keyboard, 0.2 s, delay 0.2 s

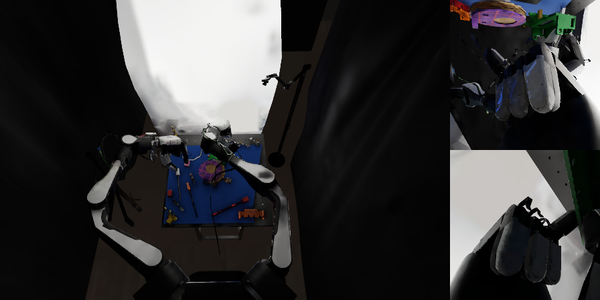R -28 1108 736, -39 91 15, -35 0 -94, 4, tips 47 88 63, 48 58 68, 27 75 4, 40 74 -11, 54 71 -26. L -193 1051 578, 62 29 -73, 77 0 64, 40, tips 28 -108 73, 29 -45 76, 13 -73 13, 26 -76 -3, 41 -77 -15. Camera 1206, 0 85 53, 100 0 0

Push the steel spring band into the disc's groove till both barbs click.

R> x4 L> z5
